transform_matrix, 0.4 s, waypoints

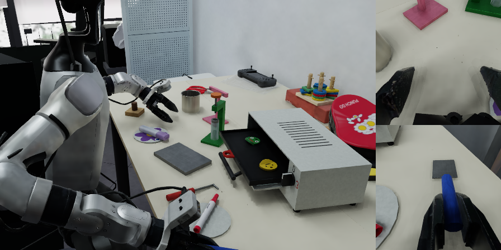R 187 -346 39, 88 -25 -40, -28 -96 0, 15. L 305 293 32, 69 -43 -58, -53 -84 -1, 83. Camera -17 -776 510, 30 85 -42, 94 -33 0
right matrix: 0.386 -0.275 0.881 0.187 -0.107 -0.961 -0.254 -0.346 0.916 0.004 -0.400 0.039; gripper: 0.015
left matrix: 0.492 -0.535 0.687 0.305 -0.316 -0.845 -0.431 0.293 0.811 -0.005 -0.585 0.032; gripper: 0.083

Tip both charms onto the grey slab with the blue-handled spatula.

right matrix: 0.282 -0.015 0.959 0.208 0.001 -1.000 -0.016 -0.291 0.959 0.006 -0.282 0.079; gripper: 0.000
left matrix: 0.492 -0.535 0.687 0.305 -0.317 -0.845 -0.431 0.293 0.811 -0.005 -0.585 0.032
